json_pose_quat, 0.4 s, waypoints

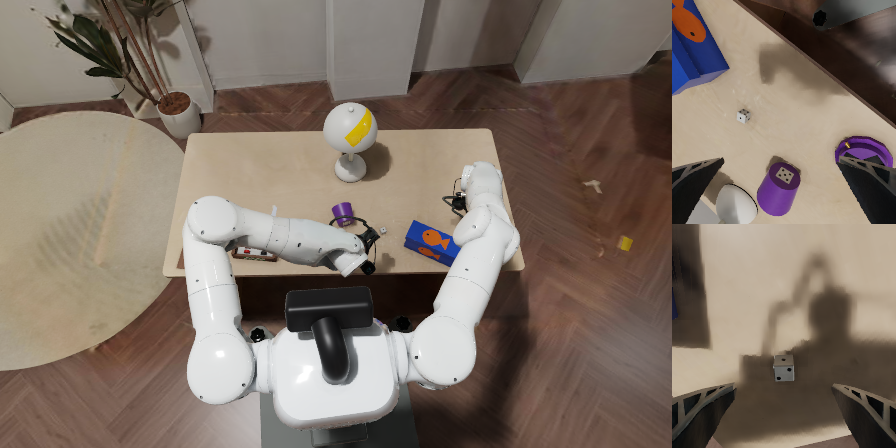R 468 -505 51, -10 -24 -97, 91 -42 1, 76. L 381 -99 144, 45 -22 -87, -45 78 -43, 83. Camera -133 0 1251, 47 -3 -88, -6 -100 0
{"right": {"position": [0.468, -0.505, 0.051], "rotation": [0.075, 0.834, 0.536, -0.108], "gripper": 0.076}, "left": {"position": [0.381, -0.099, 0.144], "rotation": [0.187, -0.281, 0.924, -0.176], "gripper": 0.083}}

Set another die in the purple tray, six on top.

{"right": {"position": [0.467, -0.510, 0.040], "rotation": [0.074, 0.834, 0.536, -0.110], "gripper": 0.075}, "left": {"rotation": [0.187, -0.281, 0.925, -0.177], "gripper": 0.084}}
